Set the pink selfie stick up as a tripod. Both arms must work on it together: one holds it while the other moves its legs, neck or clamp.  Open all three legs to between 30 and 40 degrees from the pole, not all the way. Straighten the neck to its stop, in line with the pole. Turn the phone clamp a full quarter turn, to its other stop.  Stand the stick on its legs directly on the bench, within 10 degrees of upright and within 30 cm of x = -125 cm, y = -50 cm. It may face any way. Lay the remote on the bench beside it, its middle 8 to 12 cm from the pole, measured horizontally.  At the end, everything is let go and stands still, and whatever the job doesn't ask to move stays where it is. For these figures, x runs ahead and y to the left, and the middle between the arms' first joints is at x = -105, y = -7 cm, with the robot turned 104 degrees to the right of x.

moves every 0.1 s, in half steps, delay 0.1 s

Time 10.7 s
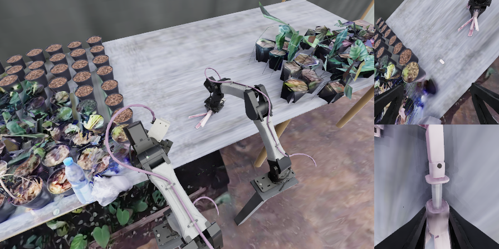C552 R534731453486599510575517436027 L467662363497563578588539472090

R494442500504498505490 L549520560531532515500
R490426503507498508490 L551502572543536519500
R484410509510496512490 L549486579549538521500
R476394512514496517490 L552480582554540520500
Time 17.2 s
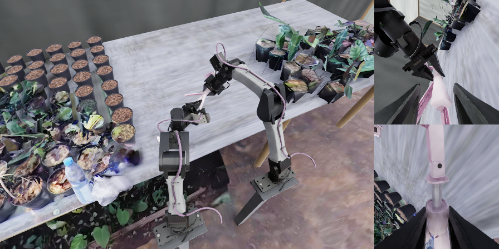C552 R524689452456587524571550450027 L518680422566499575530592475044

L498506504
L500506503
L500504503
hold
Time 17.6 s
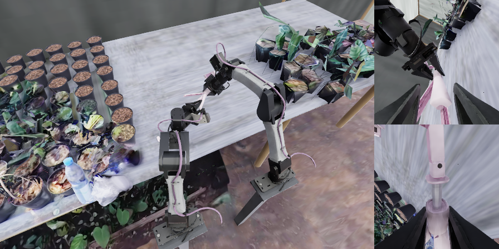C552 R524689452456587524571549450027 L518681423565500576531592474044

hold
hold
hold
L500500500500502500472
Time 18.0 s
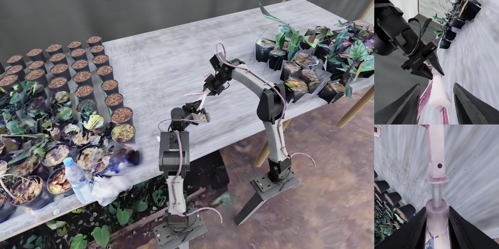C552 R524689452456587524571549450027 L518681423564500577531592474044

L500500500500502500472
L502500499500502500485
L499496498500500500494
L499496498500500500494
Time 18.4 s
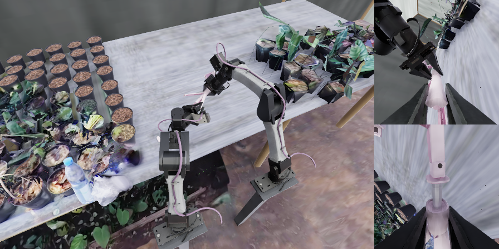C552 R524689453456587524570550449027 L518681423565501576531591473022

L499496498500500500494
L499496498500500500504
L499496498
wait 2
L507492496497490503500
L518488493494480505500
L515490493494480505500
L515490493492476507500
R494498500 L512488495495476507500
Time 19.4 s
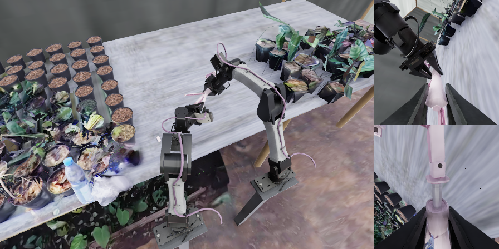C552 R525689453457587523570549448027 L521681423559505581531591472022

R494498500 L513488494495476507500
R494498500 L508490493497482505500
R493498498 L506490495498482507500
R493498498 L506490495498482507500
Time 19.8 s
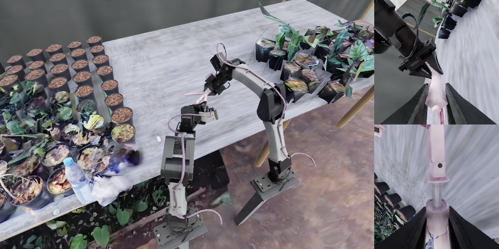C552 R525689453457587524570549448027 L523680423551509585531591471022

R494498500 L510490494498480507500
R494498500 L510490494498480507500
R494498500 L505492496500486506500
R497498500 L499492496501490504500
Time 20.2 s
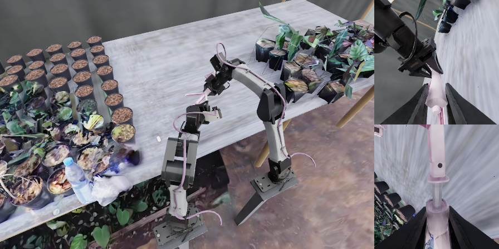C552 R525689453457587524571549449027 L525679423543512589532591472022

L499492496
L500492494
L499492496
L500494494
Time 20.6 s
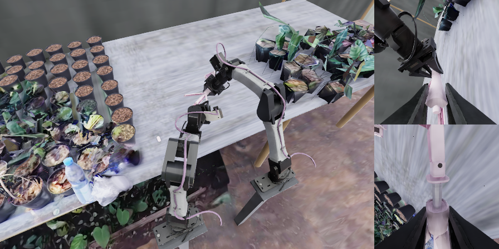C552 R524689452457587524571549450027 L525679423542513590532591472022

L499494496
L499494496
L499496496
L502496496
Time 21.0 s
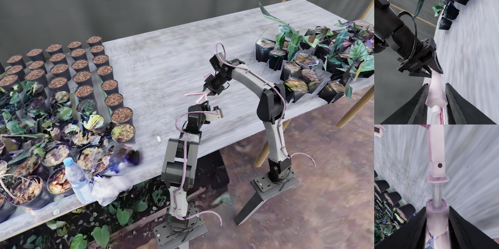C552 R524689452456587523571550450027 L525679423541513590531591472022

L500496497
R504500502 L502496499
R505498503 L502496499
R505498503 L502494499
R504498502 L502494499
R504498502 L502494499
L502494499
L500496500
L500496500
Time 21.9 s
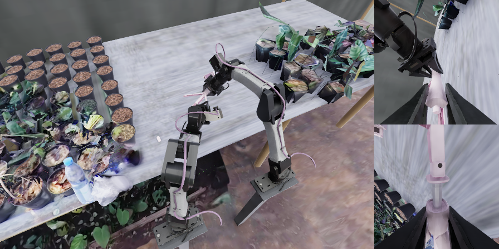C552 R523689452456587523571550450027 L525679423540513591531591473022

L501496502
L501496502
L501494502
L501496502
L501496502
L501496502
L501496502502502499514
L501496502502502499514
L500498500500500500510
L502508499
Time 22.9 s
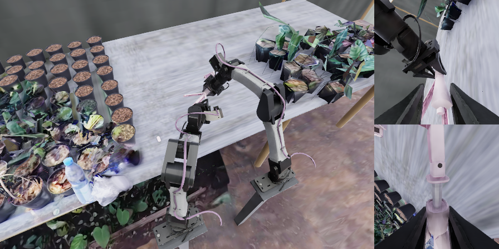C552 R524689452456587523571549450027 L525677423541511591531592476035

L502508499
L500508500
L500508500
L497508500
L484508485499510496500
L473506468503522495500
L458510460506530492500
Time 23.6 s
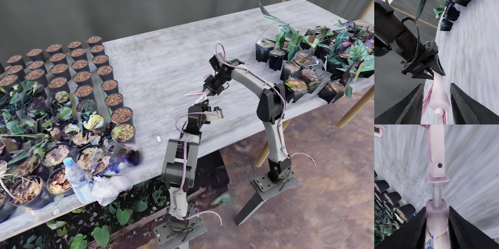C552 R524689452456587523571549450027 L525678421545511589530592474035

L445512460511534491500
L450498488512534490464
L462490509511532491464
L474494525508528493486
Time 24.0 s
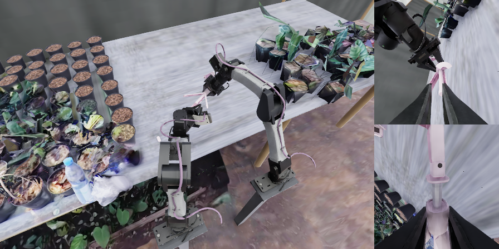C552 R524690452456587523571549450027 L514677418555504583531592475000

L479498528503524495500
L480504525502520496500
L485510516499514496500
L490520519496508495500
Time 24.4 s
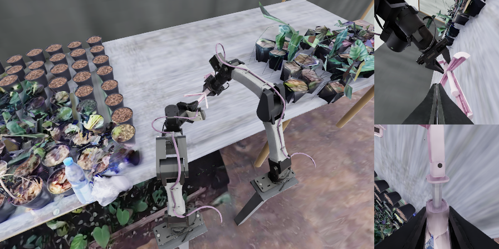C552 R524690452456587523571549450027 L511673422563500578529593476000

L494526521495504497500
L494528526495502497500
L492528528495500497500
L492528528495500497500
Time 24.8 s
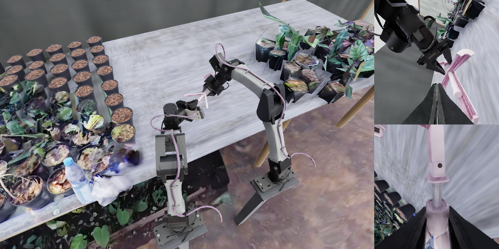C552 R524690452456587523571549450027 L511674424565499576529592476000

L492528528495500497500
L494528524
L493528516493500498500
L493526514493500498500
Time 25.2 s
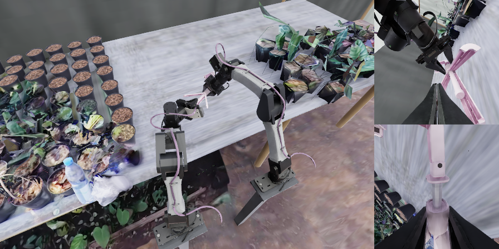C552 R524690452456587523571549450027 L511674426565499576530592476000

L494524511493500498500
L492526512493500498500
L494528511493498498500
L492526509493498498500
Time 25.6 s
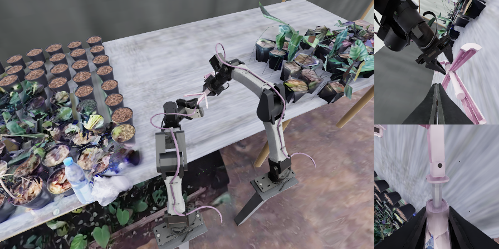C552 R524689452456587523571549450027 L511675427565499576530592475000

L492516507
L493506504
L494500502
hold
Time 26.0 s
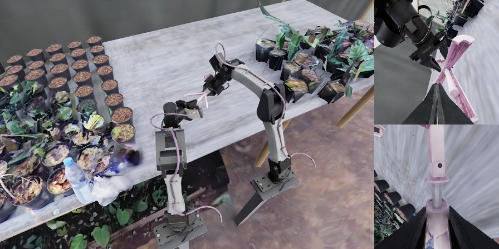C552 R524689452456587523571549450027 L510678427565501576530591473000

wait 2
L496524498
L490548495
L489570496
L492580494
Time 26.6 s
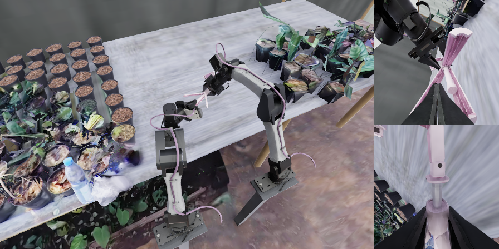C552 R524689452456587523571549450027 L509682428564501577531591474000

L499556490
L503546492
L505540493
L505546493
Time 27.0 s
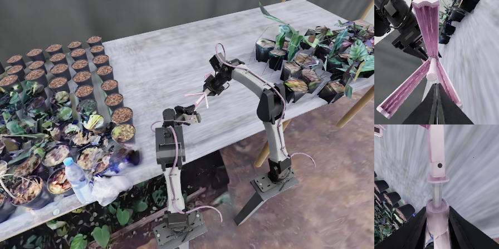C552 R524689452457587523571549450027 L508690429564500577531592475000

L505544493
L503536492
R496498501 L503530492
R496498501 L503532492
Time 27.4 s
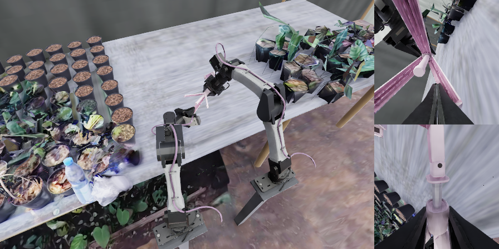C552 R524690452457587523571549450027 L508694429564499577531592475000

R496498501 L503534492
R496498501 L503534492
R496498501 L505534493
R496498501 L505530493
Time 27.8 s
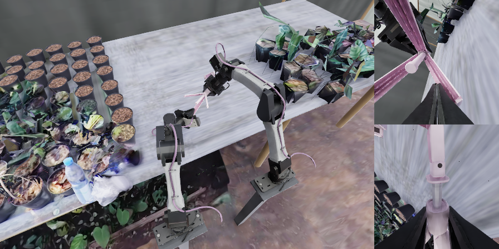C552 R524690452457587523571549450027 L508697430563499577531592475000

L506522492
R496498501 L506514492
R496498501 L506512492
L506512492
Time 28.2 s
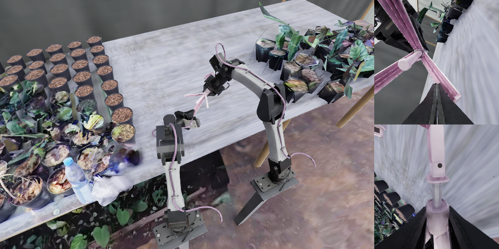C552 R524690452457587523571549450027 L508699430563500577531592475000

L506512492
L506512492
L506512492
L506510492
L506510492
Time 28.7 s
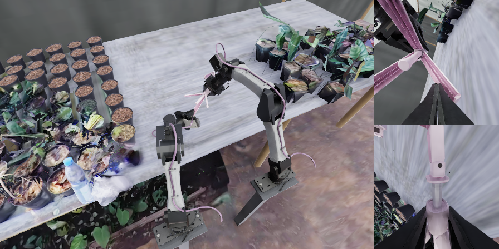C552 R524690452457587523571549450027 L508699429564499577531592475000

L505510493
L503506497
hold
hold
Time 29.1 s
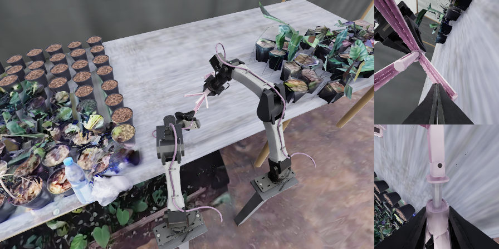C552 R524689452456587524571549450027 L508700428565500576530592474000

hold
R502504499
R502504499
R502504499
R502504499
R502504499
R502504499
R502504499
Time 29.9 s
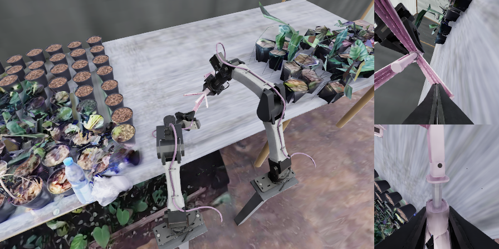C552 R524689452456586524571550450027 L508700428565501576530591473000

R502504499
R502504499
R502504499
R502504499
R500506497
R500506497
R502504499 L498470491
R503506497 L493444482
R502506499 L499406480
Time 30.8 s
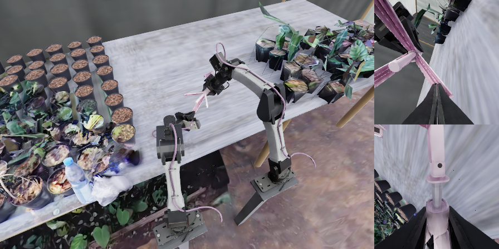C552 R524689452456586524571550450027 L509701428565503576531590470000

R502504499 L503366485507500502500
R502504499 L493376495510500502500
R502504499 L484408503507500502500
R502504499 L473442521
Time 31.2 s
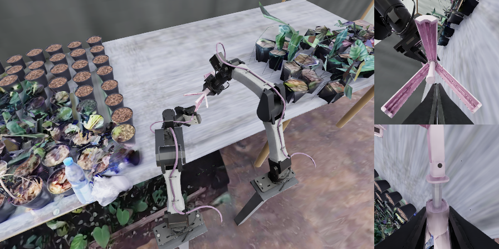C552 R524689452456586524571550450027 L508685426565501576531591473000

R503504500 L462454530
R502504499 L465450530
R502504499 L477460525506502500500
R502504499 L487478516
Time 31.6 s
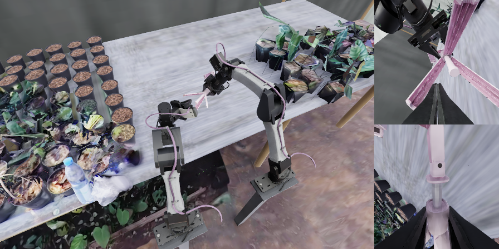C552 R524689452456587524571550450027 L503679431563501578531591474000

R503504500 L492488512
R503504500 L489490515
R502504499 L487484516
R500504500 L486480517
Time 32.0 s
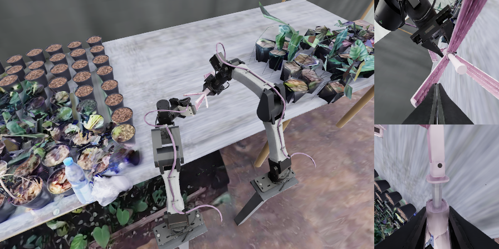C552 R524689452456587524571550450027 L502679434563502577531591472000

R502504499 L489482512
L492486507
L495486504
L495484504506502500500
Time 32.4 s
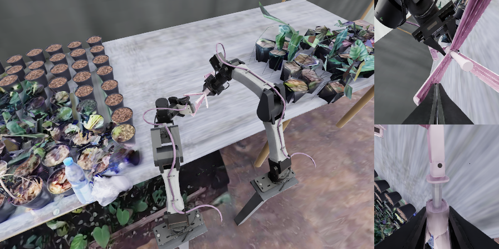C552 R524689452456587523571549450027 L501679435564502577531591471000

L494482505507502502500
L494482505507502502500
L495482504507502502500
L496484501506500500500
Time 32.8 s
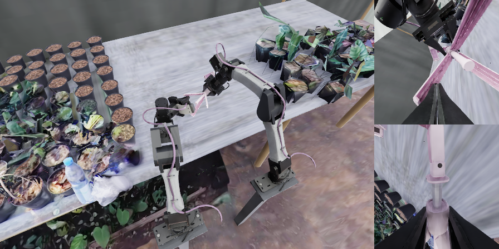C552 R524689452456587523571549450027 L501679435565502576531591471000

L497486500
L499488498
L500490500
L500490500
L500490500
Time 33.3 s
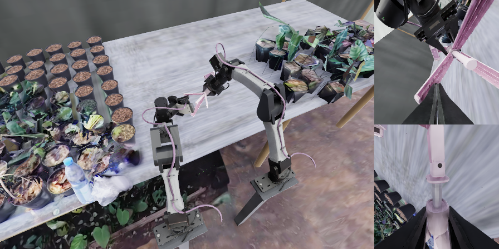C552 R524689452456587523571549450027 L500678435565501576531591472000

L500492500
L500494500
hold
hold
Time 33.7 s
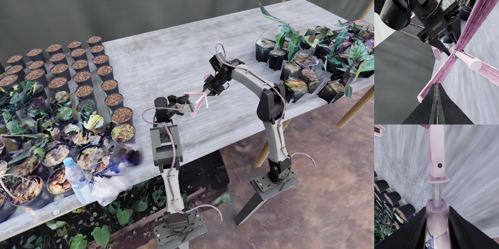C552 R524689452456587523571549450027 L500677435565500576531591474000

hold
L501506483
L504514468
L489514444
L473510426
R489488499516494500490 L468492432
R480480496528488499490 L472482445500500497500
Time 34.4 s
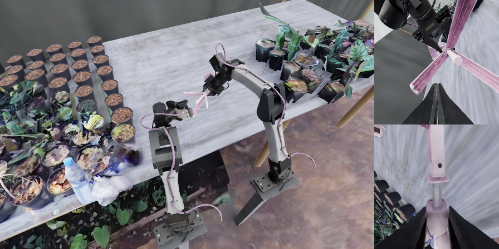C552 R524690452456587523571549450027 L496680427563501578532591473000

R473466497541482499490 L483486456499502496500
R462440499552478503490 L490496458493504492500
R457422508561476506490 L488502458491502492500
R459422511563478506490 L483502459491502492500
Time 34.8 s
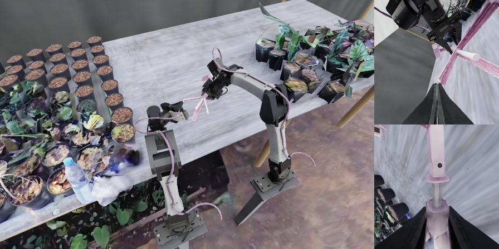C552 R521690448456584531578553466027 L492677423563499578534590474000

R461426515563480506490 L483498459491500492500
R461430515562480505490 L485498458491502492500
R461430515562480505490 L485500458489502491500
R461424515563480506490 L485502458489502491500
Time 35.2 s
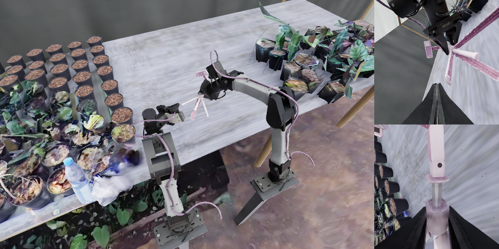C552 R516687447452576545581558489027 L487676418562499579537589472000

R461420513563480506490 L485502461490500488500
R458416512565480508490 L487502461488500486500
R457418511565478508490 L490500464488500486500
R458422510565478508490 L491498468488500486500
